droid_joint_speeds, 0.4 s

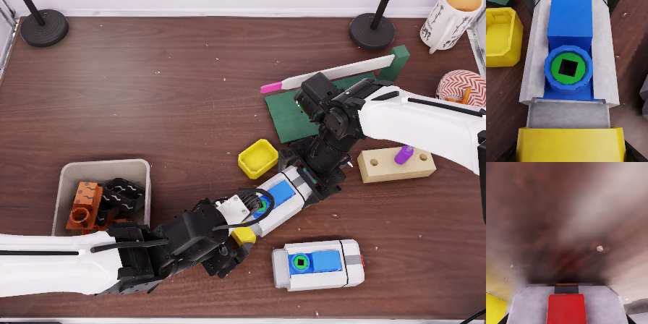R joints 36 123 85 -51 -28 91, 275 -102 28, -26 38 -89, -82 -57 0, 74. L joints -68 104 47 10 -11 -10, 191 13 39, 42 -55 -72, -80 -60 -1, 73. Camera 3 0 723, 43 0 -90, 0 -100 0

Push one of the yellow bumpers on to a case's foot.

[0.00, 0.00, 0.00, -0.01, 0.01, 0.01, 0.65, -0.01, 0.00, 0.00, 0.00, 0.00, 0.00, 0.67]
